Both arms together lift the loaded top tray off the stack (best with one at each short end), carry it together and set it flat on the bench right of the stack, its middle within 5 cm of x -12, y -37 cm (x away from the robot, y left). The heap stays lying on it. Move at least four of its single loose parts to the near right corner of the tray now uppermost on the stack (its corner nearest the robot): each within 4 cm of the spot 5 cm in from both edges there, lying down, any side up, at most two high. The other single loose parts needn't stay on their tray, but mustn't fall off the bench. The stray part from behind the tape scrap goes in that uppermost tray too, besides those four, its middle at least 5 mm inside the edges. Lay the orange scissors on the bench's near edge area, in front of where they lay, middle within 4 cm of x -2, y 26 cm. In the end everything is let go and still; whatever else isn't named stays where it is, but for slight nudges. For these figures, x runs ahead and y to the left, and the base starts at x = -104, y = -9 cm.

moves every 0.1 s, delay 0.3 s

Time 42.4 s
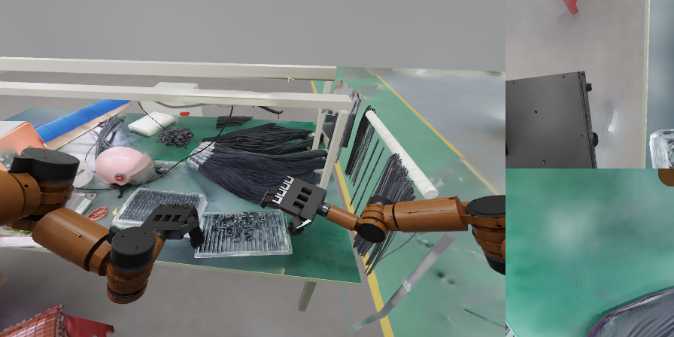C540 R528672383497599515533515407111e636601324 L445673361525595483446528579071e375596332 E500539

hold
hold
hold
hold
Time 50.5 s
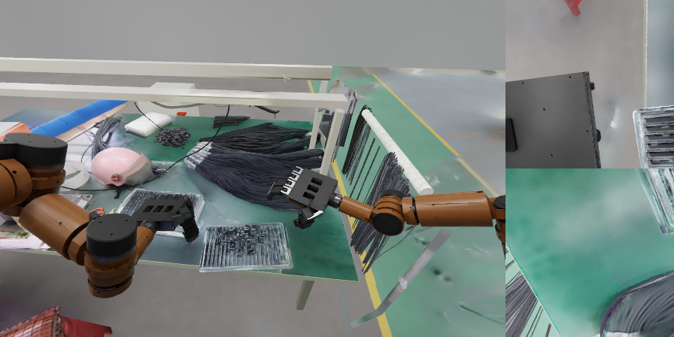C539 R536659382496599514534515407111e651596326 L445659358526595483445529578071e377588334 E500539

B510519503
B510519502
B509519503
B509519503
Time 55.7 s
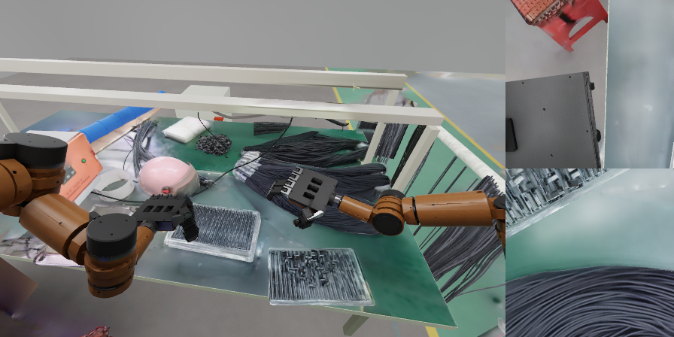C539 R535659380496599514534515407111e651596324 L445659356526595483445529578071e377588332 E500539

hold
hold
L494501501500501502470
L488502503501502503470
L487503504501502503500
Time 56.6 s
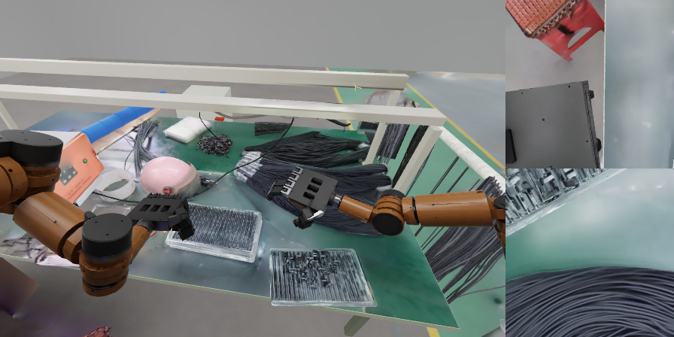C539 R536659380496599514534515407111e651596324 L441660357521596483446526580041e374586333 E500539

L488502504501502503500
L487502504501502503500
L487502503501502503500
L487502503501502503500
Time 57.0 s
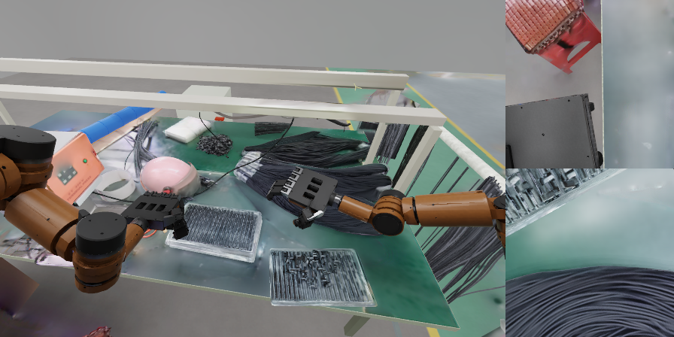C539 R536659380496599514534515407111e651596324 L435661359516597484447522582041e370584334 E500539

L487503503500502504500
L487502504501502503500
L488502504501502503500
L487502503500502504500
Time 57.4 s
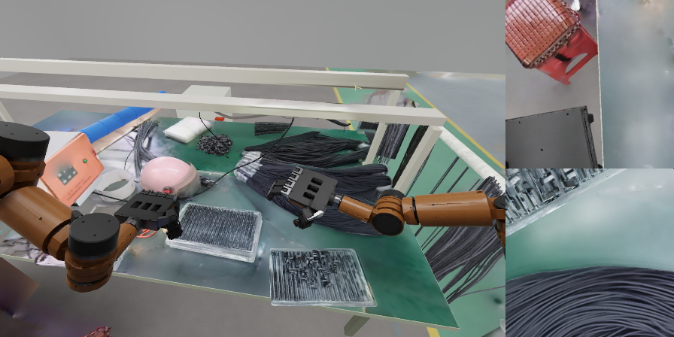C539 R536659380496599514534515407111e651596324 L430662360510598485449519584041e366582334 E500539

L487502504501502503500
L487502504501502503500
L487502503500502503500
L487502504501502503500
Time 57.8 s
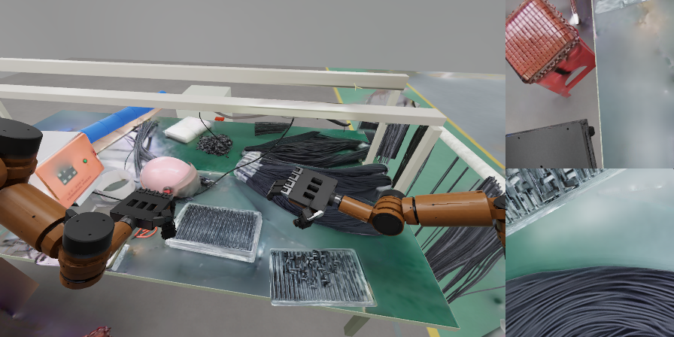C539 R536659380496599514534515407111e651596324 L424663362505599485451515586041e362579334 E500539

L487502504501502504500
L488503503500502503500
L488502503501502503500
L486502504501502504500
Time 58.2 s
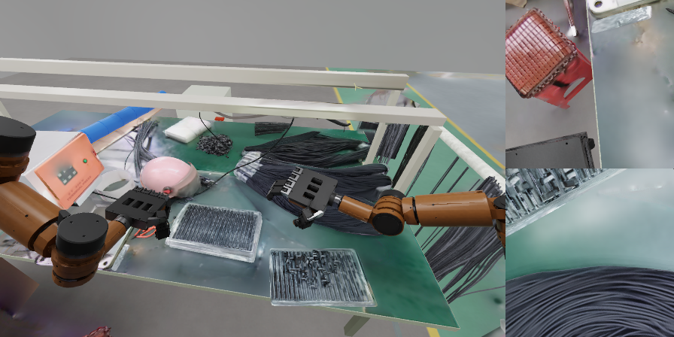C539 R536659380496599514534515407111e651596324 L418664363499599486453512588041e358577334 E500539

L487502504500503503500
L487502504501502503500
L487502503501502504500
L487503503500502504500
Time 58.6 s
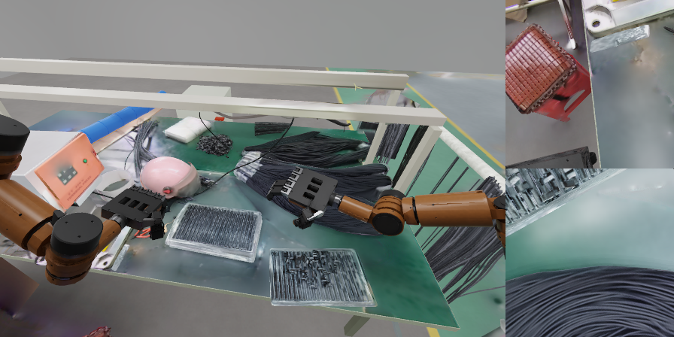C539 R536659380496599514534515407111e651596324 L413665365494599487456509589041e355575334 E500539

L487502504501502503500e487499496
L488502503501502503500e486500495
L487503503500502503500
L487502504501502503500
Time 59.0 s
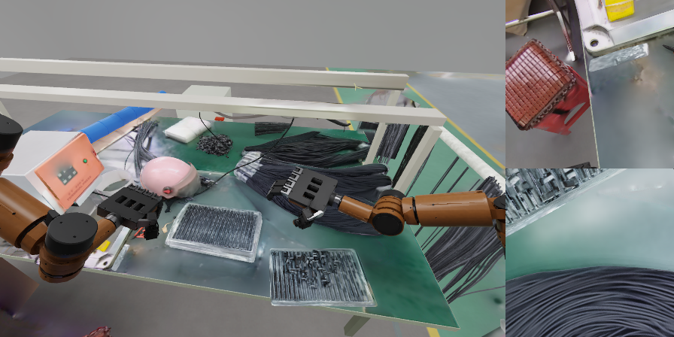C539 R536659380496599514534515407111e651596324 L407666366488599489459505591041e352573333 E500539

L486502504501502503500
L487503503500502503500
L487502503501502503500
L489502503501502503500
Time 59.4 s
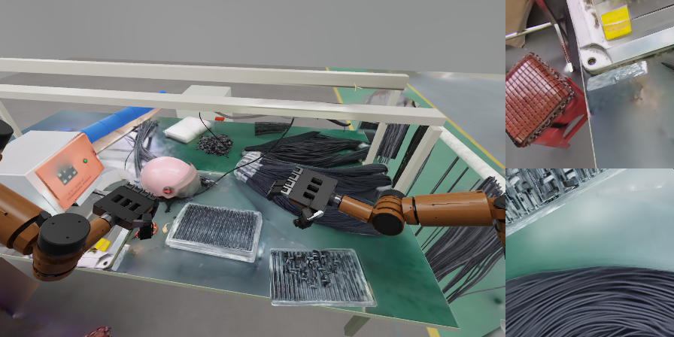C539 R536659380496599514534515407111e651596324 L402667368483598490461502592041e347572332 E500539

L493501502
L493501502500501502500e490502495
L492502502e488502494
L492502501500501501500
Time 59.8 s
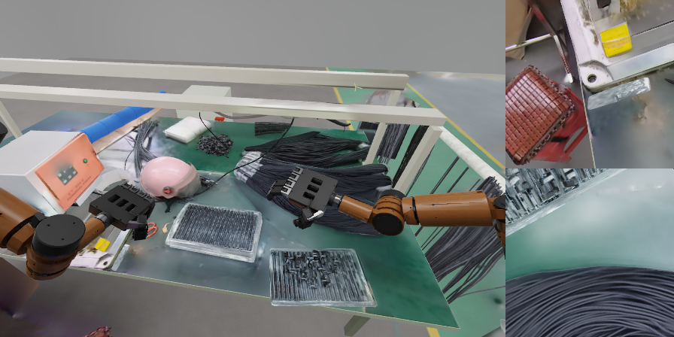C539 R536659380496599514534515407111e651596324 L397668369478597492464500593041e344570331 E500539

L493501502501502502500
L493501502
L494501501500500502500
L494501501
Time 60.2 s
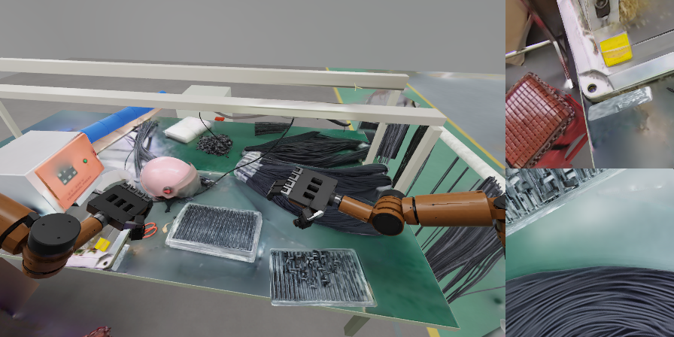C539 R536659380496599514534515407111e651596324 L394668370476597493466499594041e341570329 E500539

L496501501500501501500
L496501501
L496500501501501501500e493502496
L496500501e493503496
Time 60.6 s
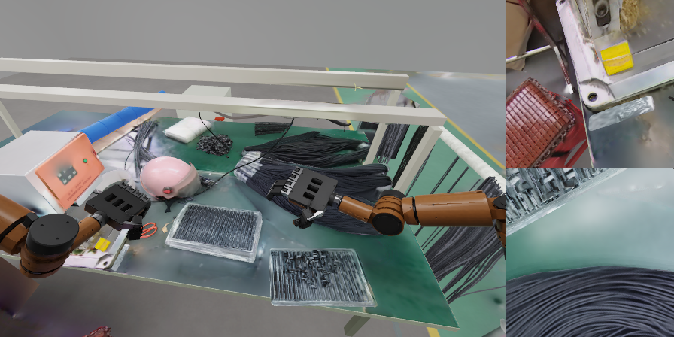C539 R536659380496599514534515407111e651596324 L391669371473596493467497594041e340569329 E500539

L496502500
L497501501500500501500
L498501501
L498500501
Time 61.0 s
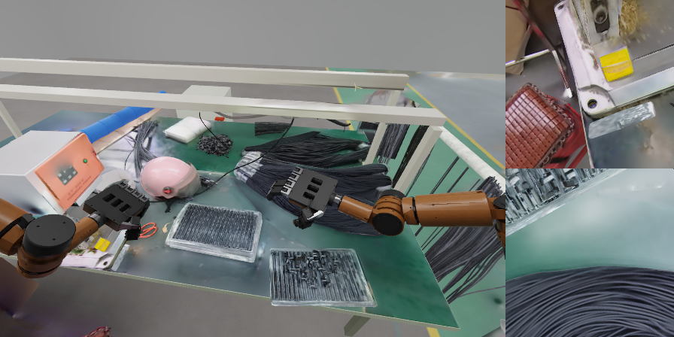C539 R536659380496599514534515407111e651596324 L390669371472596494468496595041e338570328 E500539

L498500500500501501500
L498501500
L498501501
L497500501
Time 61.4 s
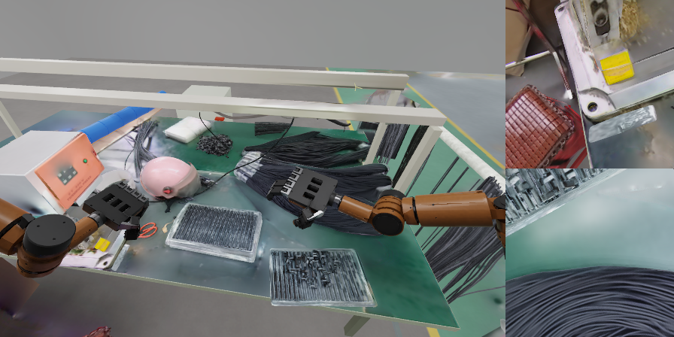C539 R536659380496599514534515407111e651596324 L388669371471595494468496595041e338569328 E500539

L497500500500501501500
L498500500
L498500501e495502497
L498501501e495503496
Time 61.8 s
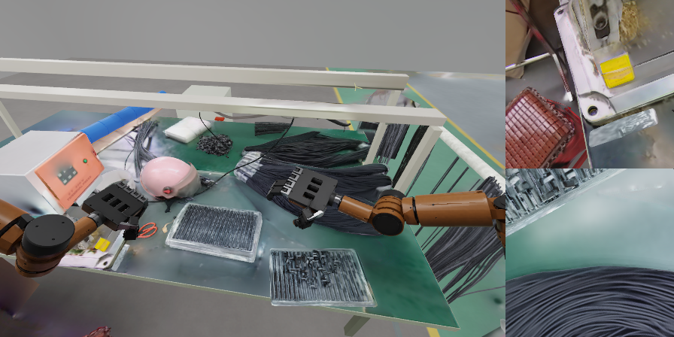C539 R536659380496599514534515407111e651596324 L387669372470595495469496595041e337569327 E500539

L498501500
hold
hold
hold
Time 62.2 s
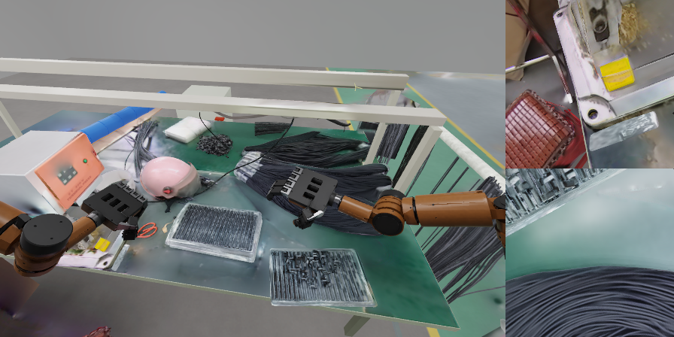C539 R536659380496599514534515407111e651596324 L387669372469595495470495595041e336570327 E500539

hold
L503512503e507510502
L512537508e520531505
L518555506e528547502
L514545500e522539499
L506519497e509516499
L502504499
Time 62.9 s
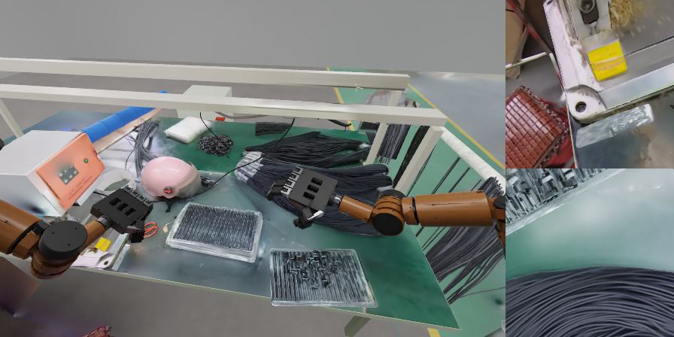C539 R533658385496599514535515408111e648595330 L387679379470595495469495595041e337575331 E500539

hold
hold
hold
L500501500
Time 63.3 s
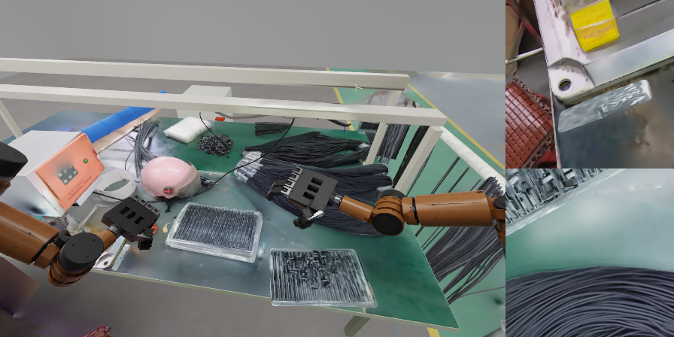C539 R533658385496599514535515408111e648595330 L389687379469595495469495595041e342584331 E500539

L499502500
L499502500
L500502500500501501500
L500502500
L499503501
L499503501
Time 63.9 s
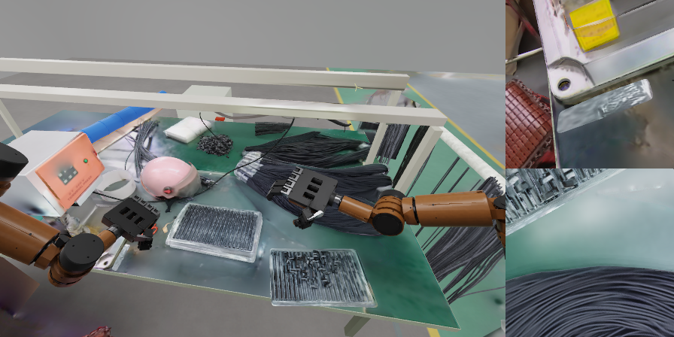C539 R533658385496599514535515408111e648595330 L389688379469595495469495595041e342584331 E500539

hold
L500501500
L500502500
L500503500
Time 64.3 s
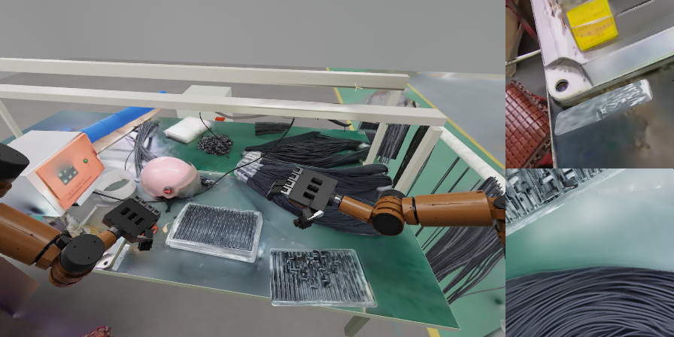C539 R533658385496599514535515408111e648595330 L389688379469595495470495595041e343585331 E500539

L500503500
L500502500
L500502500e506501502
Le506500502
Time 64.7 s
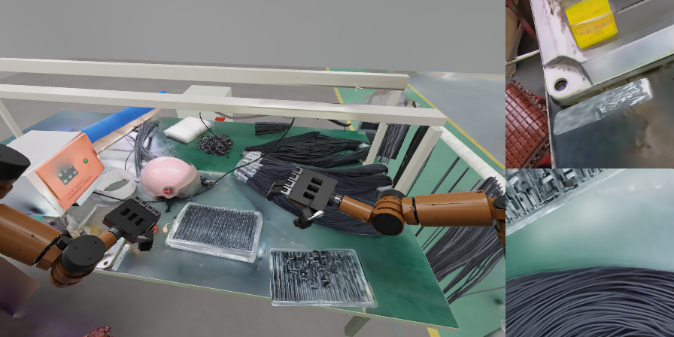C539 R533658385496599514535515408111e648595330 L389689379469595495470495595041e343585331 E500539

L501501500
L500503500
L500503500
L500502500
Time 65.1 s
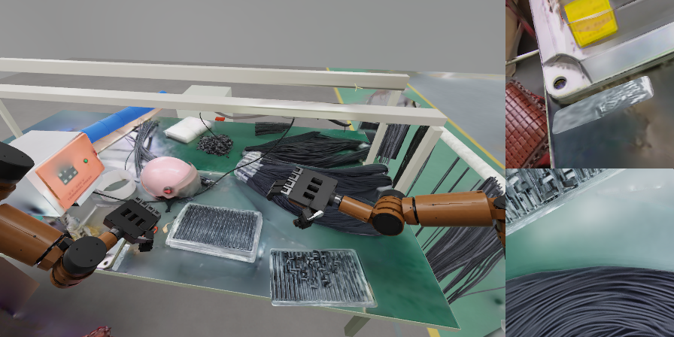C539 R533658385496599514535515408111e648595330 L389690379469595495470495595041e344585331 E500539

L500502500
L500503500
L500503500
L500500500
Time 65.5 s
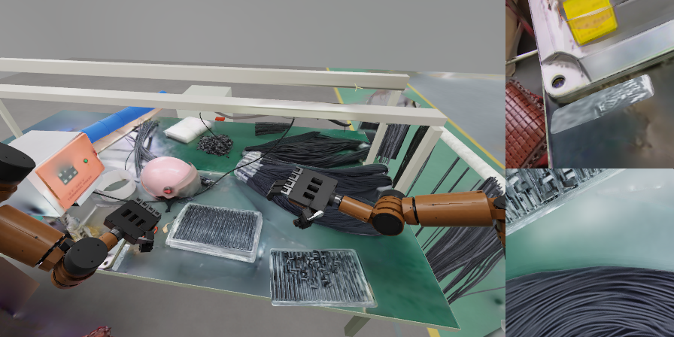C539 R533658385496599514535515408111e648595330 L389691379469595495470495595041e345586331 E500539

L500500500
hold
hold
hold
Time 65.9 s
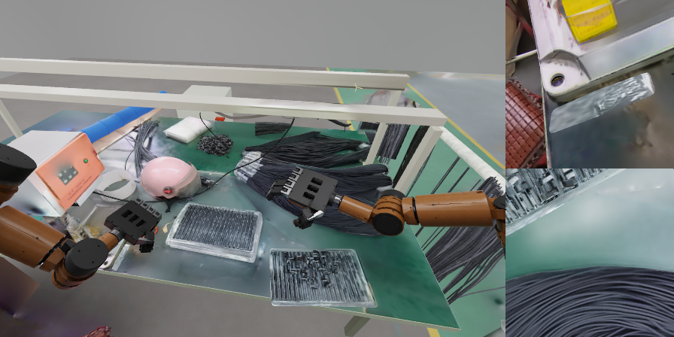C539 R533658385496599514535515408111e648595330 L389691379469595495470495595041e345586331 E500539

hold
L504500496
L508501491500501500500
L507502492
L507502492500501500500
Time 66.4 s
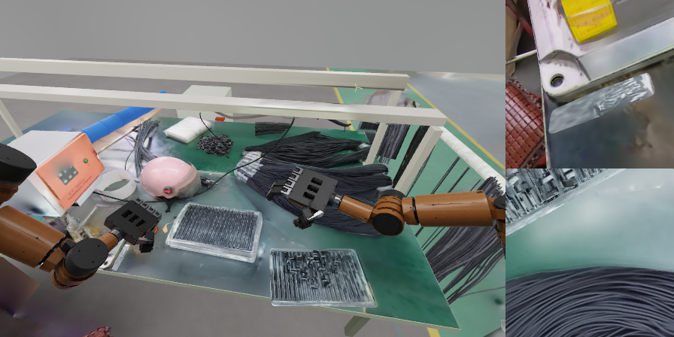C539 R533658385496599514535515408111e648595330 L389691379468595495470495595041e345587331 E500539

L509502491
L507502492500501500500
L506501491500502499500
L506501489
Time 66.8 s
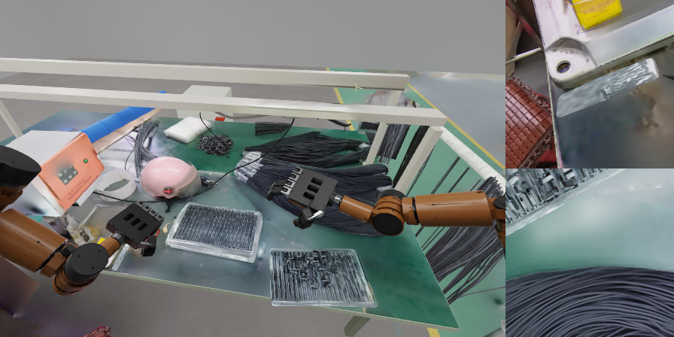C539 R533658385496599514535515408111e648595330 L392692375468595496471494596041e346588331 E500539

L504501491
L504501490500501500500
L503501487
L502501489499501500500
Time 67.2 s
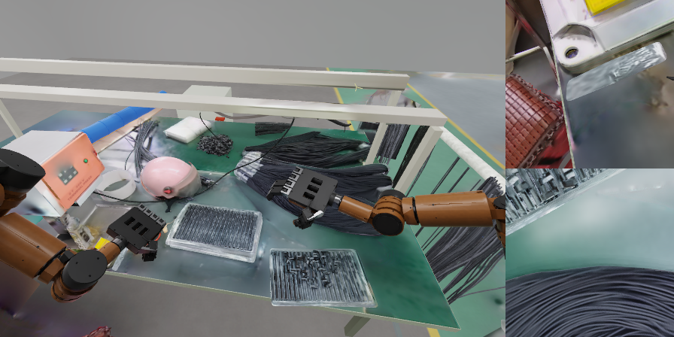C539 R533658385496599514535515408111e648595330 L395692371469595497473494596041e347590330 E500539

L501501489
L501500487500502500500
L501500490
L500501490e506501502
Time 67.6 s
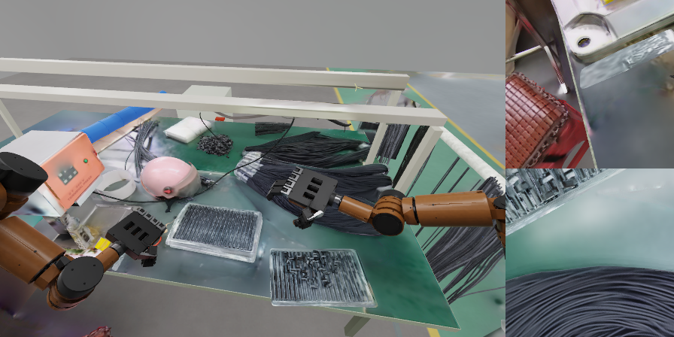C539 R533658385496599514535515408111e648595330 L396693366469595497474495596041e348592330 E500539

L500501487e507502502
L501500489
L500500489500502500500
L501501487
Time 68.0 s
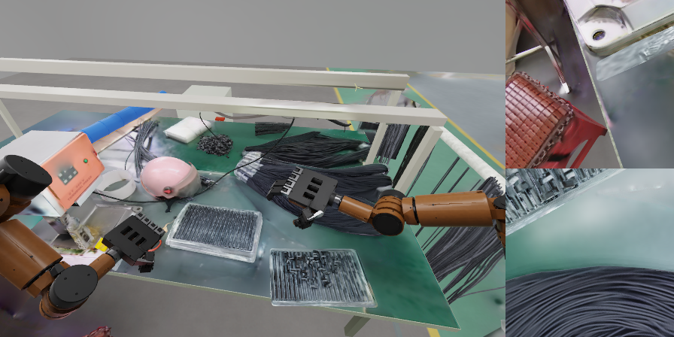C539 R533658385496599514535515407111e648595330 L396693362469595497476495597041e349593330 E500539

L500501490
L500501489
L501501487500501500500e507503501
L501501489e508501502
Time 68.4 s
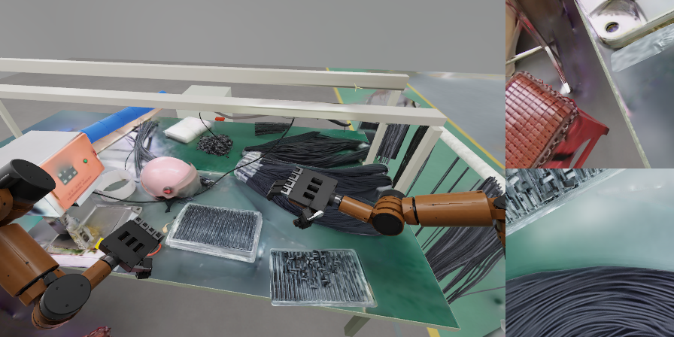C539 R533658385496599514535515408111e648595330 L397692357469595498477494597041e350594329 E500539

L501500489499502500500
L501500487
L500500490
L500494496
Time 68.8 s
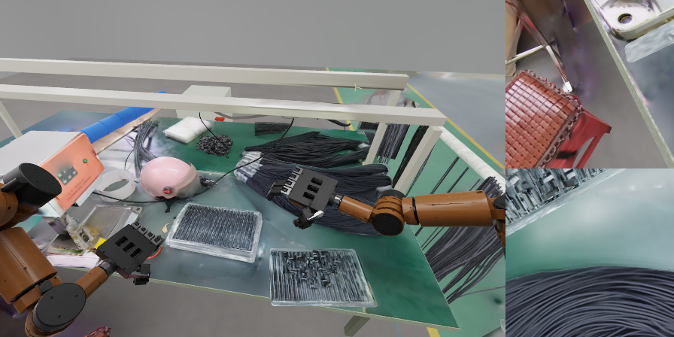C539 R533658385496599514535515408111e648595330 L397693352469595498479495598041e352596329 E500539

L500487500
L500470503e504478514
L499455504e505467518
L501473504
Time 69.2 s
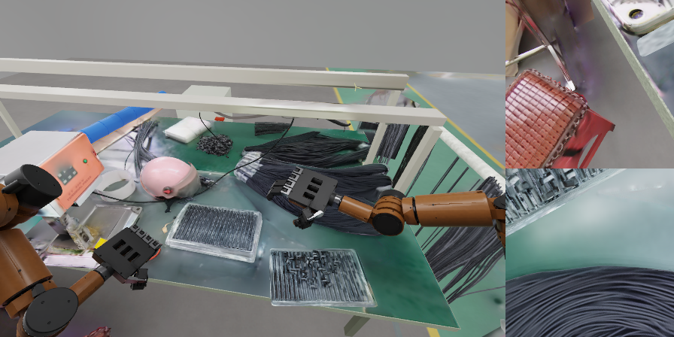C539 R533658385496599514535515408111e648595330 L397692349469595498480496598041e352596329 E500539

L500495502
hold
hold
hold
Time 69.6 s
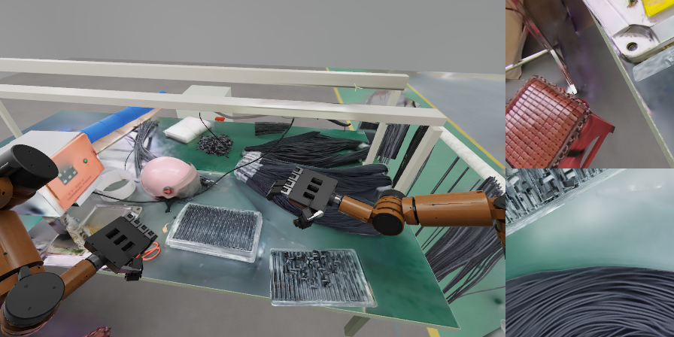C539 R533658385496599514535515408111e648595330 L397679350469595498479495598041e352586334 E500539

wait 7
L504500505501500498500e500500500
L514501518502500494500e498499500
L525501535504501490500e496498499
L531498550506502488500e494497499
L530495561506503487500e493496499
L524492568506503488500e493495499
